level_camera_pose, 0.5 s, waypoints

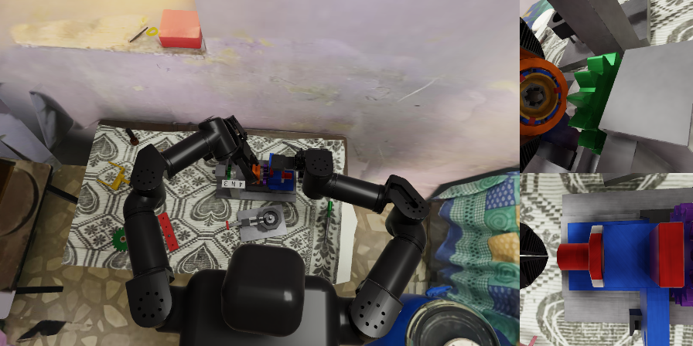R 172 1179 370, 0 100 0, 6 0 100, 0. L 2 1160 379, 48 75 -45, 4 49 87, 72. Camera 1243, 1 95 32, 100 -1 0
R543795343500600500506500600000 L500790345548575455504549587072

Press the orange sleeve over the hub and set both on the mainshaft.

L502790345548576455503549587031
